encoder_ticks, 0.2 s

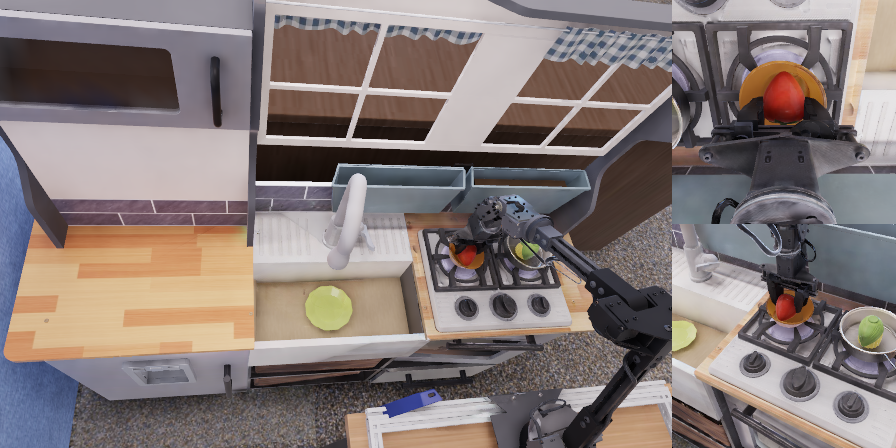R joints 10 22 7 0 59 10, 355 66 53, 1 0 -100, -1 100 0, 37. Camera -11 497 814, 47 -19 -86, -8 -98 18
2165,2295,2130,2045,2721,2156,37

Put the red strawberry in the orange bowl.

2168,2300,2133,2042,2713,2160,0
